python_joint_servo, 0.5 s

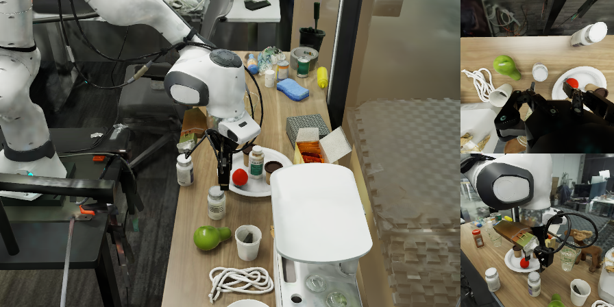R joints 1 14 -13 -127 5 139 -16, 536 -114 108, -1 2 -100, 2 100 2, 67. Camera 582 -1122 973, -3 79 -61, 100 4 0
arm.servo_j([0.012, 0.246, -0.231, -2.210, 0.086, 2.426, -0.278])
arm.gripper.move(0.067)

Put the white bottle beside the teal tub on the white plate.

arm.servo_j([-0.005, 0.206, -0.251, -2.289, 0.054, 2.480, -0.318])
